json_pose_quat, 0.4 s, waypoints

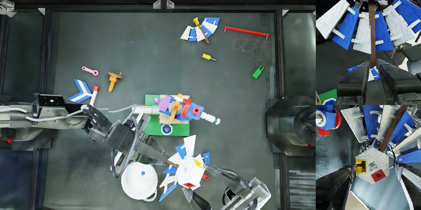R -108 -75 300, 65 76 -8, -74 60 -30, 56. L -88 -10 203, -47 -86 -18, -88 44 17, 8. Camera 2 -4 694, 9 2 -100, 1 -100 -2
{"right": {"position": [-0.108, -0.075, 0.300], "rotation": [0.654, -0.405, 0.611, 0.186], "gripper": 0.056}, "left": {"position": [-0.088, -0.010, 0.203], "rotation": [0.577, 0.447, -0.624, 0.279], "gripper": 0.008}}

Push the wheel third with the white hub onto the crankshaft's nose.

{"right": {"position": [-0.107, -0.076, 0.302], "rotation": [0.654, -0.403, 0.612, 0.189], "gripper": 0.057}, "left": {"position": [-0.088, -0.011, 0.203], "gripper": 0.000}}
